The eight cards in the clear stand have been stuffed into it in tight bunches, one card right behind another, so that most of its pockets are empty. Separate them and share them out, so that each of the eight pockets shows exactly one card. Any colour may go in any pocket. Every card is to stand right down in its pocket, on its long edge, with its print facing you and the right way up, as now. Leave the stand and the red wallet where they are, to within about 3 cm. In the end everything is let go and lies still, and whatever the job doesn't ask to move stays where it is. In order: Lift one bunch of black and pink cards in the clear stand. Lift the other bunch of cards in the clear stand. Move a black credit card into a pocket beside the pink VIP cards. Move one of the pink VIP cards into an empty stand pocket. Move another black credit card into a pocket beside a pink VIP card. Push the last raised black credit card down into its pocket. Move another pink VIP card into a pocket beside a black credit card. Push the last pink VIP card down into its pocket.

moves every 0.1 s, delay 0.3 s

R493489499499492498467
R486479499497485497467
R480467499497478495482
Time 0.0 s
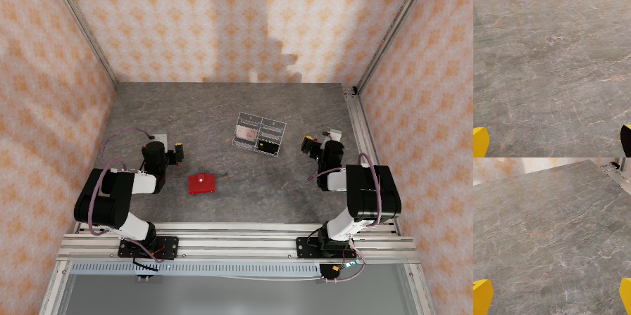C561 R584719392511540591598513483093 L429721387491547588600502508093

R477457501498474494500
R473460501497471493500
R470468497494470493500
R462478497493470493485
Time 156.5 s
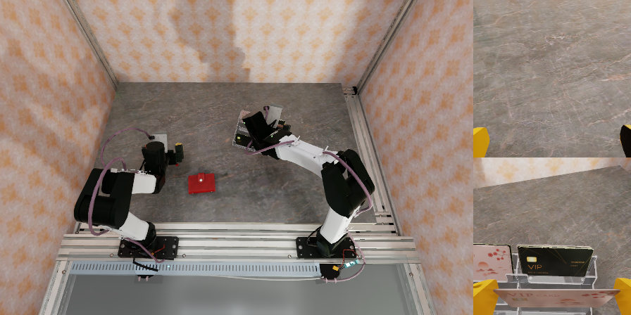C561 R534700398527553580595498470084 L429721387492547588600502508093

R499518490497502503500
R499518493498502502500
R500517496499502502500
R499515497500502502500
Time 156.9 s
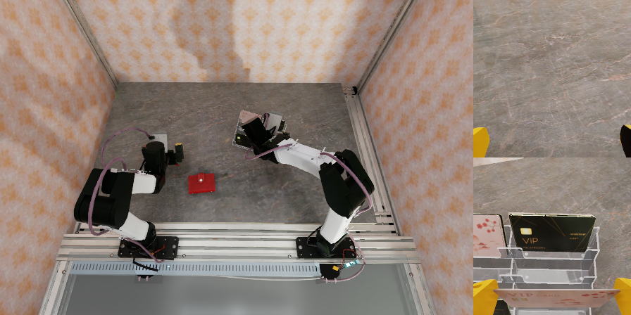C561 R534707394525559577595499470084 L429721387492547588600502508093

R498512498500502502500
R498510499501502503500
R498511499501502503500
R498510498501502502500
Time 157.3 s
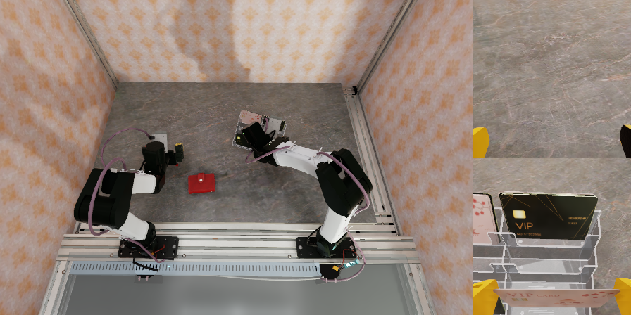C561 R534712392526560576595497470084 L429721387492547588600502508093

R498507499
R498504499
R499502499
R499502499
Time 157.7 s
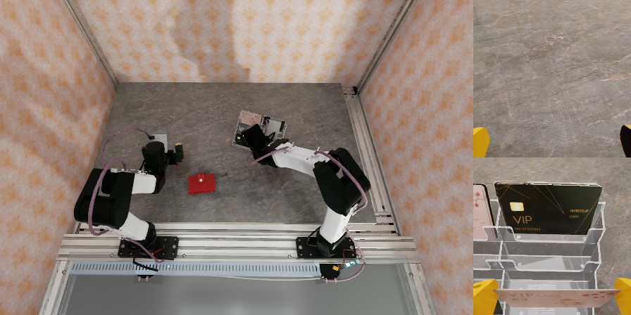C561 R534714392526560576595498469084 L429721387492547588600502508093

R500502498
R500502498
R501502499
hold
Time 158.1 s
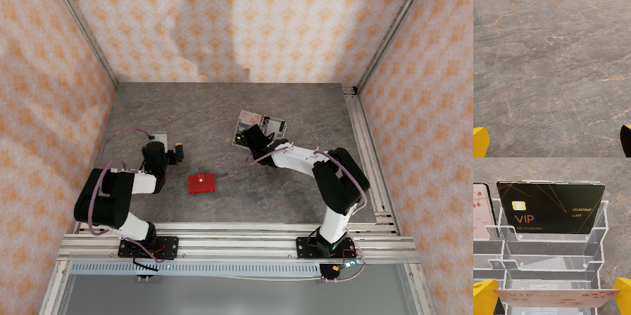C561 R533715392525560576595499469084 L429721387492547588600502508093

hold
hold
hold
hold
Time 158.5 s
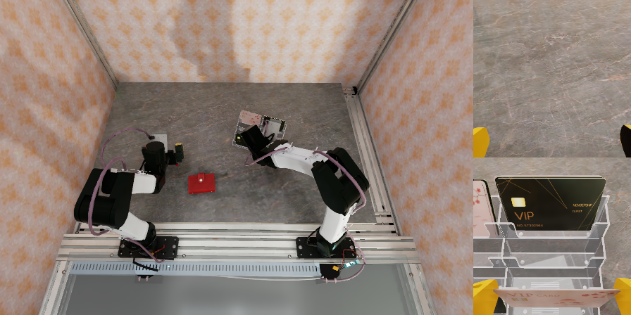C561 R533715392525560576595500468084 L429721387492547588600502508093

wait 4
R500502500
R498505500
R497507499
R497506499
R498505499
R498505500
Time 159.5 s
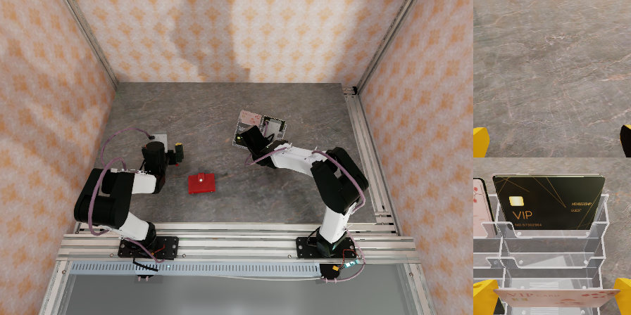C561 R533716392526560576595499468084 L429721387492547588600502508093

R498507500
R498509499
R499506499
R498506500
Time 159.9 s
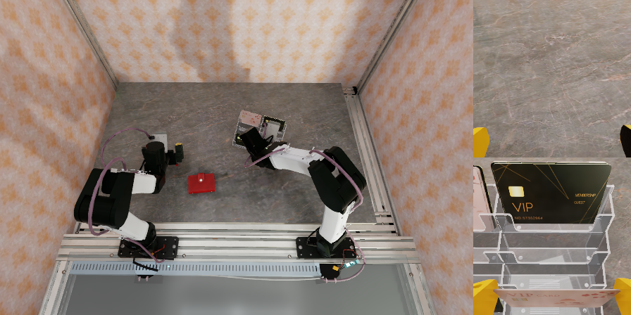C561 R533719391526560575595499468084 L429721387492547588600502508093

R498506500
R498508500
R499508499
R498507500
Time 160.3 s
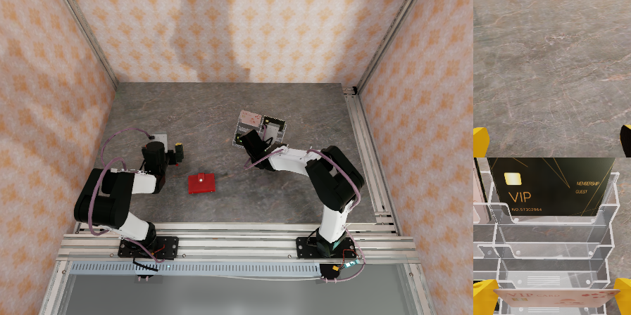C561 R533721391526560575595499468084 L429721387492547588600502508093

R498507500
R498505500
R498503500
hold
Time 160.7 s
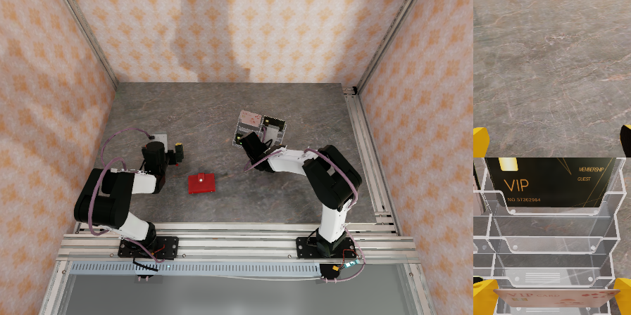C561 R533724391526560575595499468084 L429721387492547588600502508093

hold
hold
hold
R499500500500500501514
